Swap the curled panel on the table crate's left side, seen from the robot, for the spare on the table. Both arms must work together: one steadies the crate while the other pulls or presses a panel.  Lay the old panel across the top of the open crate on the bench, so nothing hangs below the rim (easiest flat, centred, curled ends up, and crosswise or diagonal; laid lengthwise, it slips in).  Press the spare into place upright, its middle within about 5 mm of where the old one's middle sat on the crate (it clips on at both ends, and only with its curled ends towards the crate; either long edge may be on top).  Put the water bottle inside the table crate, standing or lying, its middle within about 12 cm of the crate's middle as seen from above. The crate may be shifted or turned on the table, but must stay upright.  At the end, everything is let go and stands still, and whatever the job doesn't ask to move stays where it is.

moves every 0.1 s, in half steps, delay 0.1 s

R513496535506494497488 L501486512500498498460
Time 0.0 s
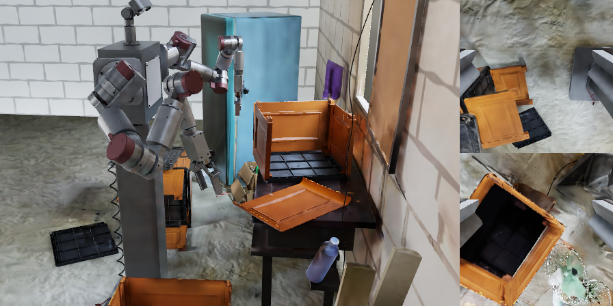C520 R489656579531595496553480417082e448613538 L510657814500600502493502400082e487609853

R529490572512490495488 L504470526499498494460
R544484602517484490492 L505454538499498490463e484452546
R551480620521480488500e547498532 L506444546499496490482e479438556
R552480624523482490500e543496530 L509436555501494488495
R551478620521482490500 L509434555501494488500
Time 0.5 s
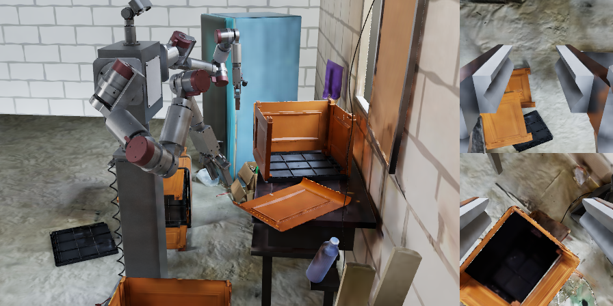C520 R498654601536592513561487422071e457616546 L510648822505600502495502400035e484601861

R550480624521480488500 L517436553499494486500e470448543
R550482624521480488500 L525438550499494484500e466444543
R547482622521482490500 L542442544499490484500
R548482624521482490500 L557448535498490482500
R548480624521482490500e520530564 L570464518498492482500e498474504
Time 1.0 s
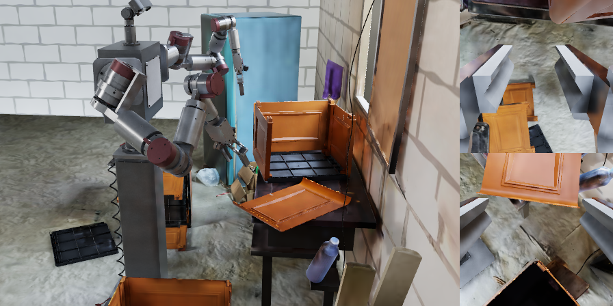C520 R511650633541584537572495431071e465621558 L517633835517598502501502400035e479591869

R545480622521482490500e516532569 L579476505499492484500e502474502
R544482625521482492500 L582484498501492484500
R544484625521482492500 L582490492501494486500
R546482624521482490500 L581494488499496486500
R545480622521482490500 L581494488499494486500e519496484
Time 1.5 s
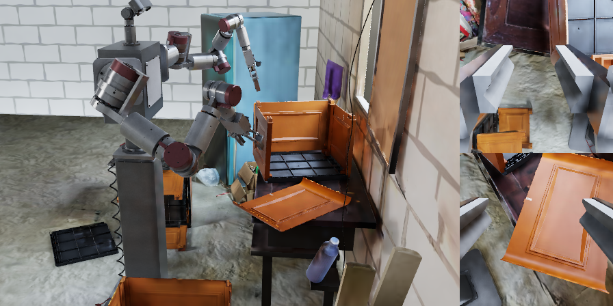C520 R525645665540571559583500444071e469627574 L537629836530595504508502400035e482587867

R544480625521482492500 L581496488499494488500
R544480625521482492500e505514580 L583494488499496486500
R544478625521482490500e504510584 L579504489499496490500
R540478627523482492500 L577514491499496492500
R542478625523482492500 L573524489
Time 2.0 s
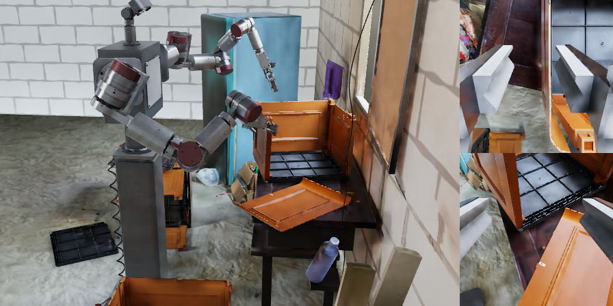C520 R538641697535554577591501458071e471630592 L559629833540592505513500401035e487588862

R544478625521484492500 L566532492
R536478609520486494500 L554526493
R529478594518486494500 L541520492
R513484553510492497500e505478552 L524510494
R500486518e498492522 L506500497
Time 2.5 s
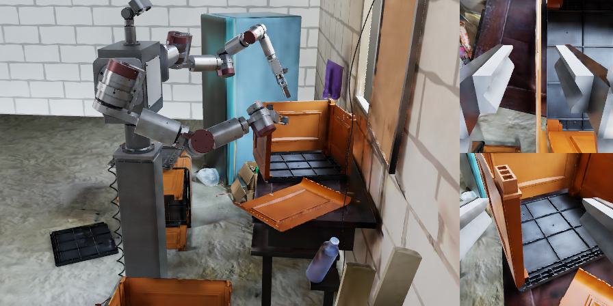C520 R548638723526538589596500471071e474625610 L573636832541591505513499401035e491589857

R498494504 L502496500
R500496502 L502496500
R500496502 L502496498
R500496502 L502496498
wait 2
R492506523 L510522503
R482512548500496500500 L522548504
R481516558 L524558504
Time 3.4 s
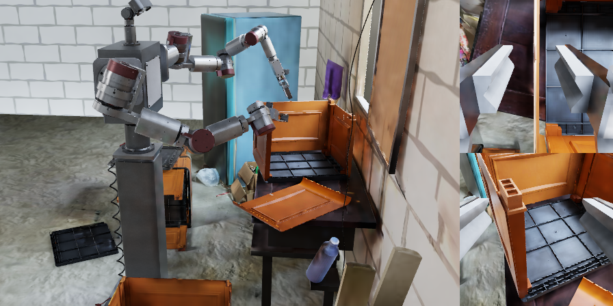C520 R547637728526537589596500472071e473624615 L576639832542591505513499401035e492590856

R485518560 L522558504
R487520559 L522558504
R489520559 L522558502
R491510535500498500460 L512532501502500500465
R495500513500498500460 L502510500502502500465
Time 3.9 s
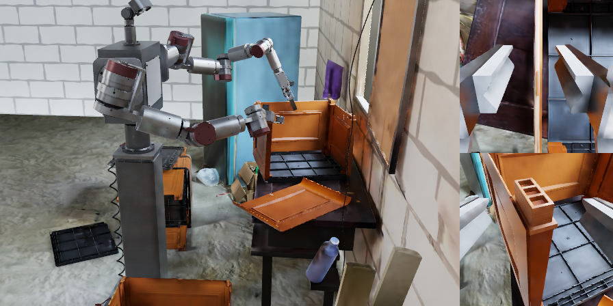C520 R544643742524537589596500474065e472622624 L582653833542591505513499401028e491595855

R500498502500500500460 L500502500500502500479
R500498500500500500461 L500500502500500500495
R500500500500500502468
R500500500500500502468
R500498500500500500469
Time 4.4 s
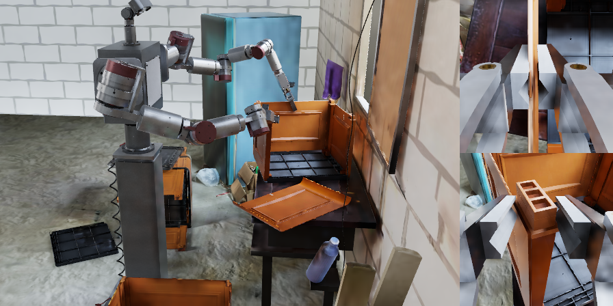C520 R544643743524537590597500474033e472621625 L582654832542590505512499401005e491595855

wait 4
L497498512
L496498526
L495498533
L495496537
L497496534
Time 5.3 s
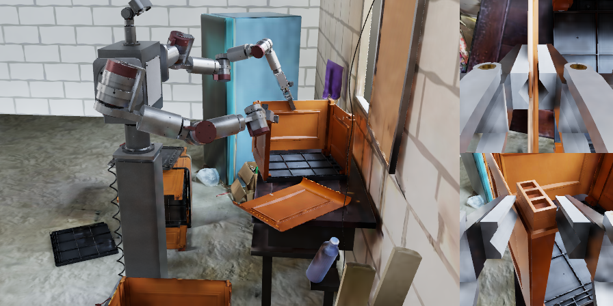C520 R543643743523537590597501474032e472621626 L581654837542591505511500401005e490595857

L497496532
L497498516
hold
hold
hold
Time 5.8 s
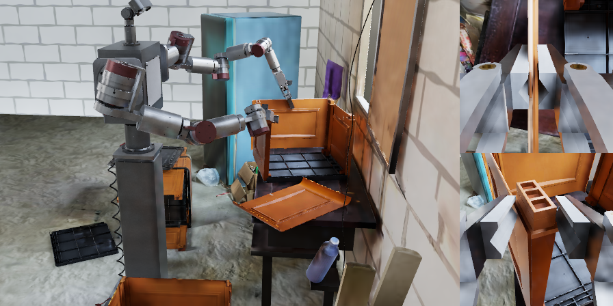C520 R543643743523537590597501474032e472621626 L580653842541591505512500401005e487594860

R500502500500500500532 L474484520
R500500500500500500532 L448468541500502502496
R500500500500500500527 L416462548499512508496
R500500500500500500509 L391458540497520512496
R502490478 L381462537497520512496
R504482453 L379468535497522512496
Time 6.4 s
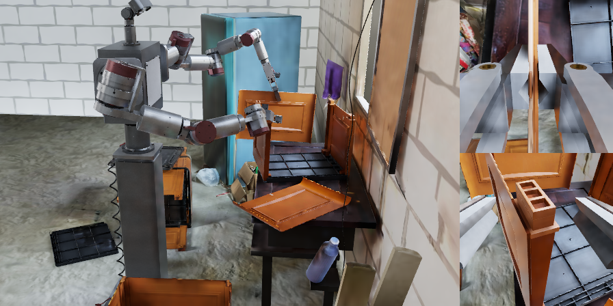C520 R543642742524537590597501474062e472621624 L561644850536593499500499400005e475589871

R506480439500498498500 L377472537499522512496
R508480437 L377474537499520512496
R506482435 L375478538499520512496
R500482434e491522467 L373480538499520512496
R482500435504506500472e464550463 L369480534499520512496
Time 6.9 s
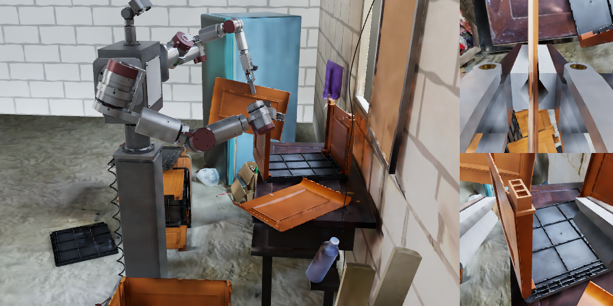C520 R544636727523537590597500475063e472626614 L528638858524596489477495403005e449573882

R464516441508512501472 L368478530499518512496
R445540453510514503482 L375478512495522509496
R436550462513516505500 L377482495491528507496
R431556466511518505500 L394494462485534507496
R431554468511518505500 L411504432481538508496
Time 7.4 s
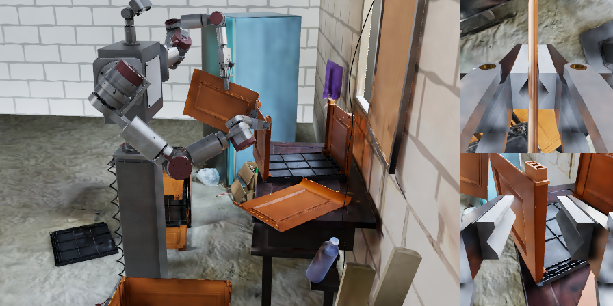C520 R532640715533529590593504465035e454642604 L493634859510597479452486413005e424555879

R431552468513518505500 L455516402478536504496
R431552466513518505500 L493524382478534502496
R429552468513518505500 L517524376480532502496
R429552468513518507500 L529522377482526504496
R429552468513516507500 L535520374484524501496
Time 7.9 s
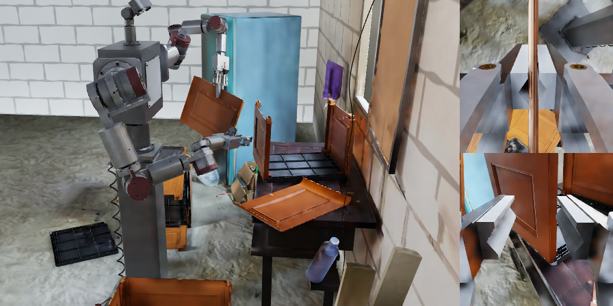C520 R515652706548519586586510450035e421653597 L487639832496592460429470436005e430563881

R429550468513516507500 L537518374486524501496
R429550470513518509500 L537514374488522501496
R429552470515518509500 L534512372490520501496
R470540503511512507500 L534510370492520499496
R511528535507506511500 L534508370492522499496
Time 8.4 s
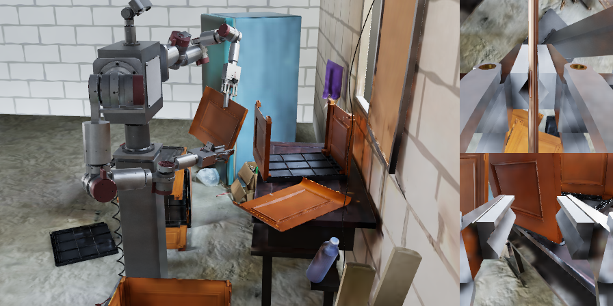C520 R499663700559511580578517439035e394651592 L497643799488587453420463452005e459578879

R515504529 L534508370490522499496
R505496510 L534508370492520497496
L530510389494516499496
L528508407494514499496
L514504451496506498496
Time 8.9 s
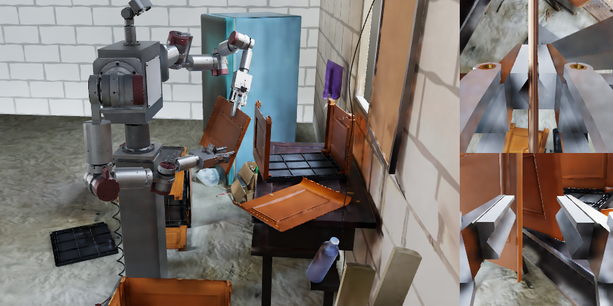C520 R501664703561511579576521439035e395652596 L506646768481584449413461469005e486589863

L501500484e509512489
Le502510496
hold
hold
hold
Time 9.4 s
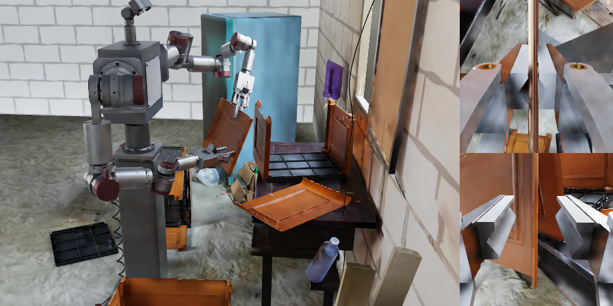C520 R501664704561511579576521439035e395652596 L508646764481583448413462470005e489591859

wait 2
R514506521
R530514539
R536506547
R536502547
R534500545
R534500543
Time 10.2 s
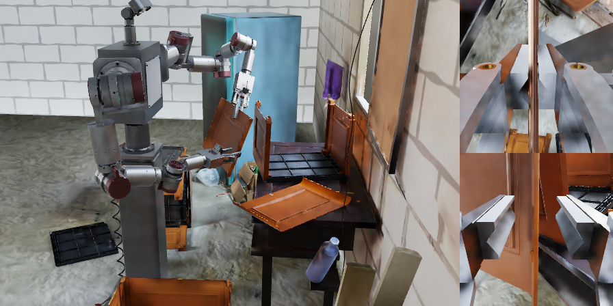C520 R507668714560512579576521439035e402653605 L508646764481583448413462470005e489591859

R520498524502502500466
R505494508502502500466
R500498502500500502479e505502493
R500500500500500500493e507504491
R502500500500500498493
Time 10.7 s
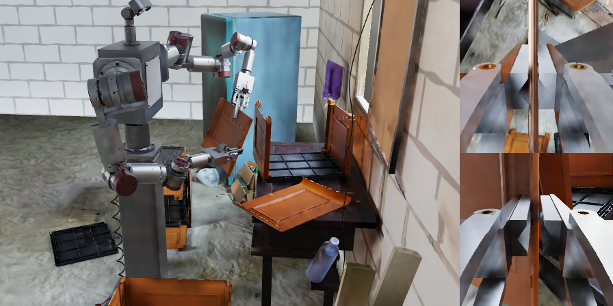C520 R511668718561512578575522438008e405652610 L507646764481583448413461470005e489591858

R500500500500500500493
hold
hold
hold
hold
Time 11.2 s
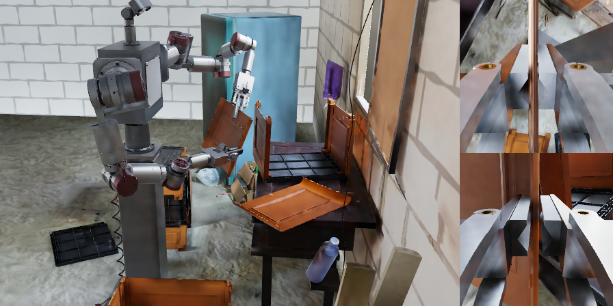C520 R511668718561512578575522438008e406653610 L507646764481583448413461470005e489591858

L500500500500500500530
L500500500500500500530
L500500500500500500522
L500500500500500500505
hold
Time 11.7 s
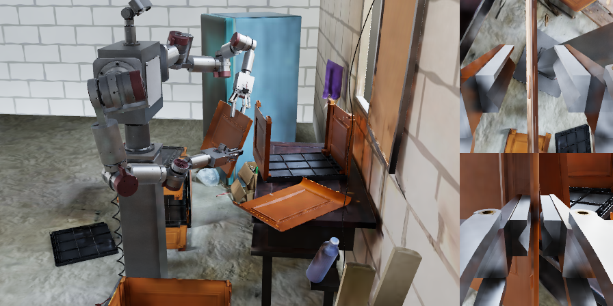C520 R511669717561512578575521438008e406653610 L507646764481583448413461470033e489591859

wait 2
L505480514
L511458527
L515436537
L518426545
R481516472501504506494 L518432539
